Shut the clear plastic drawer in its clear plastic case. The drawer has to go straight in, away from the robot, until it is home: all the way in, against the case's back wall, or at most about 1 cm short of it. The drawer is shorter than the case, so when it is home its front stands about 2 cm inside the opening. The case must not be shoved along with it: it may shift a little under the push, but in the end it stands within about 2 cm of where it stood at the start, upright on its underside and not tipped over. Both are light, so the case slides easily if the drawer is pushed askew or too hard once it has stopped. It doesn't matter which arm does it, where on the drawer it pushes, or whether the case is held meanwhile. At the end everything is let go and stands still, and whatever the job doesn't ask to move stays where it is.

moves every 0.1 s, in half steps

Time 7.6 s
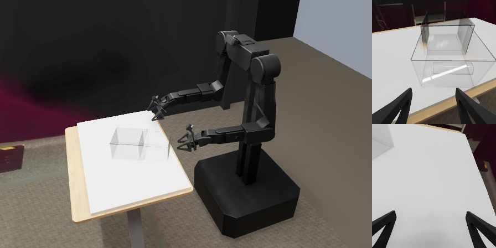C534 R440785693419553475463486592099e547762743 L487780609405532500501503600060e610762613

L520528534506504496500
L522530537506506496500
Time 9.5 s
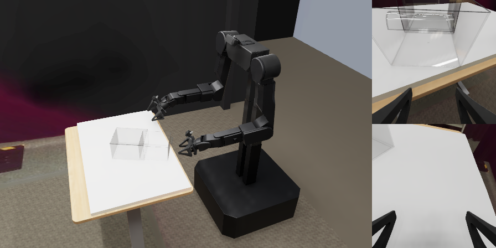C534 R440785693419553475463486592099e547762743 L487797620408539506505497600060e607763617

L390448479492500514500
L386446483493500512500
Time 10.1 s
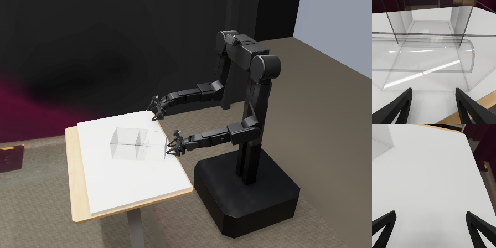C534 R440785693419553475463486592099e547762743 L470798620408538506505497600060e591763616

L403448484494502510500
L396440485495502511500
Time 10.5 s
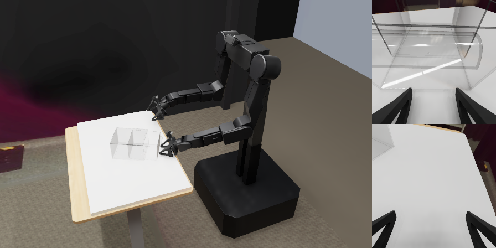C534 R440785693419553475463486592099e547762743 L459798621408538506505497600060e579761616

L404438486494500510500e412466472
L410446482494500508500e415464469
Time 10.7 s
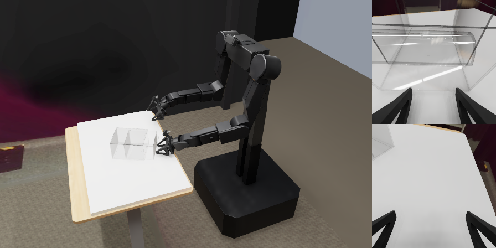C534 R440785693419553475463486592099e547762743 L455798622408538506505497600060e575759615

L406446481494502508500
L420440474494500510500
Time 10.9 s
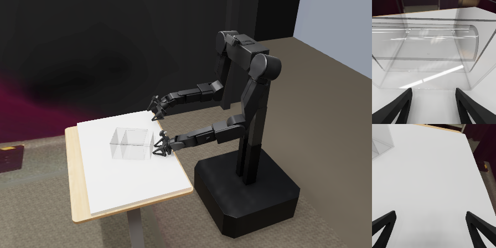C534 R440785693419553475463486592099e547762743 L451798622408538506505498600060e570758614

L427440483495500511500
L429440484495500511500
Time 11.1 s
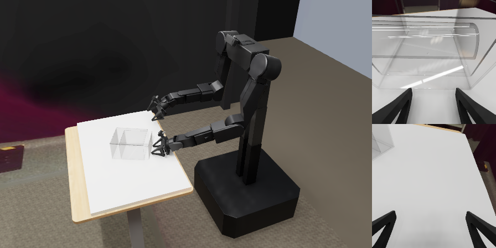C534 R440785693419553475463486592099e547762743 L449799622408538506505497600060e567757614

L427438483494500510500
L428432481494500510500
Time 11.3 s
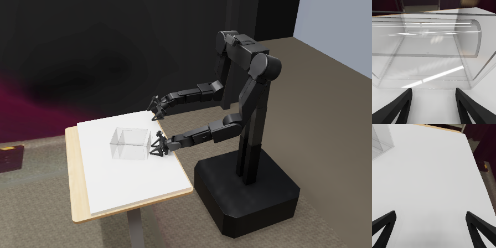C534 R440785693419553475463486592099e547762743 L447799622408539506505497600060e565755614

L431434483495502511500e442464474
L432432481495502511500e442462472
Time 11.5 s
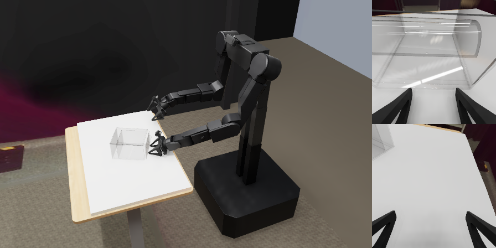C534 R440785693419553475463486592099e547762743 L445799623408538507506496600060e562754614

L434434475491502511500
L434434471493498512500
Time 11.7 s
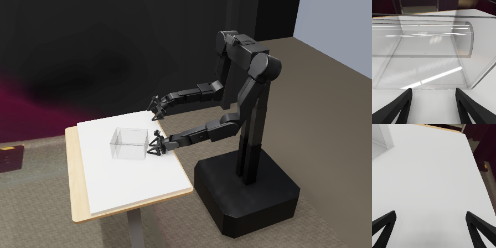C534 R440785693419553475463486592099e547762743 L444799623408538507506497600060e560753613

L440436471494498510500
L445432477494500510500
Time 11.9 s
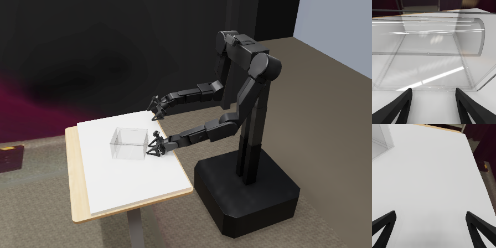C534 R440785693419553475463486592099e547762743 L443799622408538506505497600060e559752612

L449432481495500511500
L450432479495500511500
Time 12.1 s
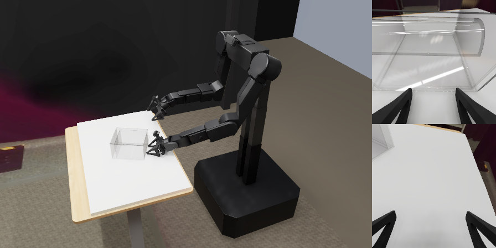C534 R440785693419553475463486592099e547762743 L443799622408538506505497600060e559752612

L450432479495500511500
L450432479495500511500
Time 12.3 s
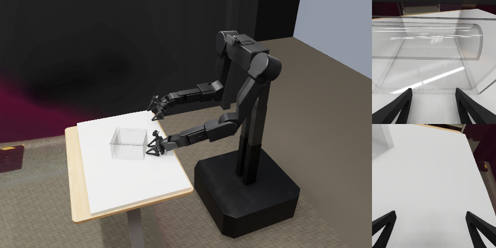C534 R440785693419553475463486592099e547762743 L441797621407537506505498600060e558751612

L455438484495500511500
L473460491497500507500
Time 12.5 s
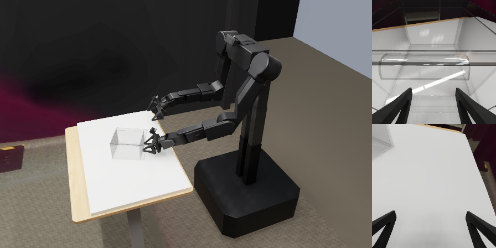C534 R440785693419553475463486592099e547762743 L437792620406535505506500600060e555750611

L492486499
hold
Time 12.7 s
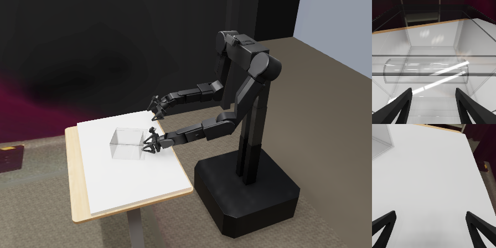C534 R440785693419553475463486592099e547762743 L437791620406534505506500600060e555750611

hold
L509498499
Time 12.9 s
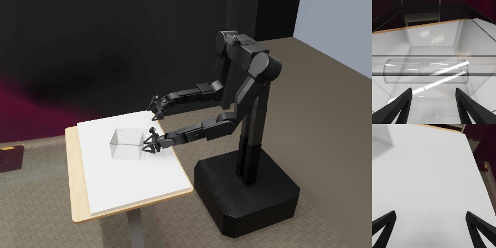C534 R440785693419553475463486592099e547762743 L437791620406534505506500600060e555750611

L520498498
L546500497
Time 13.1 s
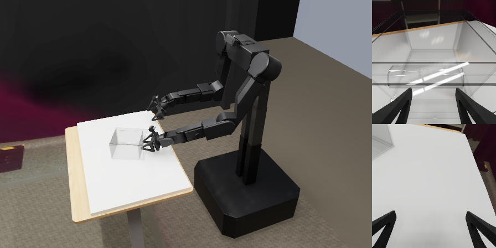C534 R440785693419553475463486592099e547762743 L436787620406533506506500600060e556750611

L572512497
L606526496502500496520
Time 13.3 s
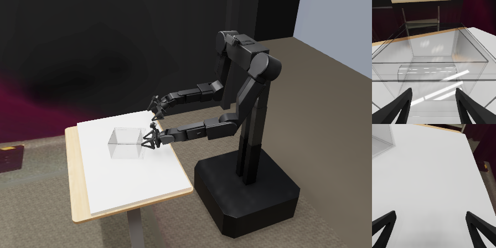C534 R440785693419553475463486592099e547762743 L439783620405531506506501600063e560752610

L614534495502498490520
L598516497502498494512
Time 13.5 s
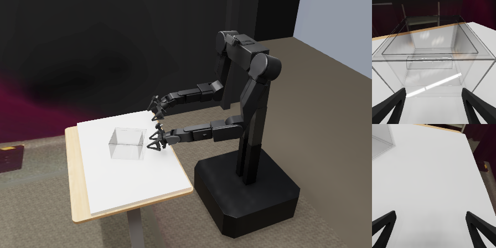C534 R440785693419553475463486592099e547762743 L446783620405532506507502600078e568756610

L594486502503500497522e599528491
L606474500504500495521e607526488
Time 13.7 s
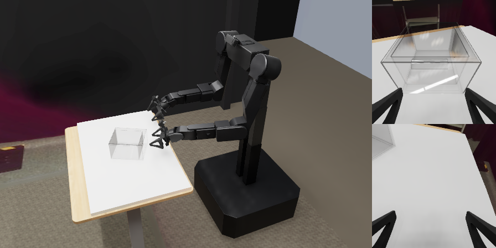C534 R440785693419553475463486592099e547762743 L450779620405532506506500600086e572757609

L588494497500500496513
L558524506
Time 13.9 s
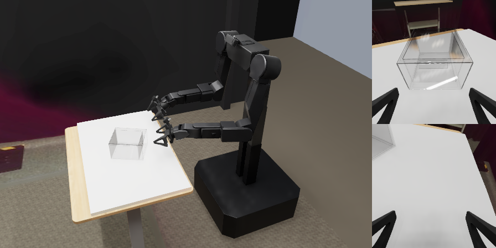C534 R440785693419553475463486592099e547762743 L456773618405530505506502600098e579758607

L538544507504500491500
L538548507504500491500
